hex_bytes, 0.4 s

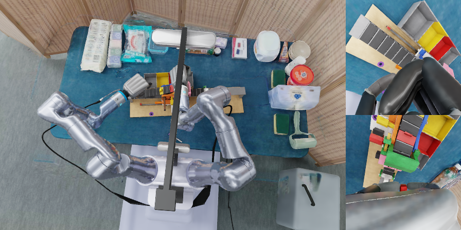R 55 1074 505, 27 94 19, -43 -5 90, 13, tips -10 102 112, -23 123 133, -28 81 85, -45 82 78, -63 85 73. L -137 1139 471, 33 94 8, 69 -30 66, 24, tips -5 93 119, 14 119 146, 16 84 79, 34 89 74, 51 87 66. Camera 1304, 0 96 29, 100 0 0

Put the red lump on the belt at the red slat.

A1886B7A49DB70B6D9FFF8008008008008008008008008008008008008008008007557B180B82799F9F5B59800800800800800800800800800800800800800800800
